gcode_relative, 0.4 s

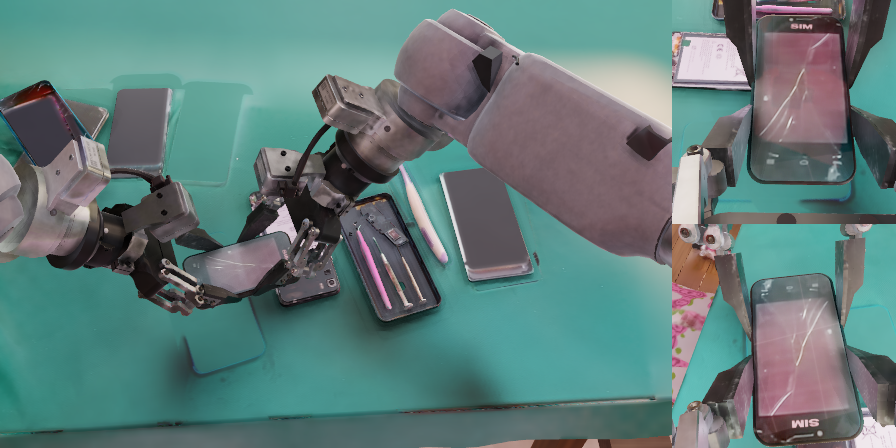R 583 109 97, -18 64 -74, 96 28 1, 62. L 576 136 95, 19 -65 -74, -96 -27 -1, 63. Camera 103 45 853, 57 -3 -82, -5 -100 0

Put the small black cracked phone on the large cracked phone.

T1 G91 G1 X0.3 Y-0.6 Z0.3 A0.0 B0.3 C0.3 S88.2
T2 G91 G1 X0.0 Y0.0 Z0.0 A0.0 B0.0 C0.0 S50.5
